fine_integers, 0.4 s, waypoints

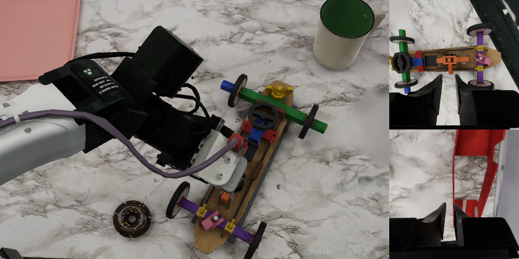R 414 -439 116, 28 -3 -96, -19 -98 -2, 15. L 193 3 150, -19 -70 -69, -87 44 -21, 23. Camera 1 -1 697, 41 6 -91, 4 -100 -5
41413,-43892,11606,30909,-2997,4439,1479,19317,311,15041,11978,-21697,7616,2275

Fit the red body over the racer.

43340,-44769,9427,30492,-3268,4977,1558,19326,317,15035,11983,-21702,7616,2264
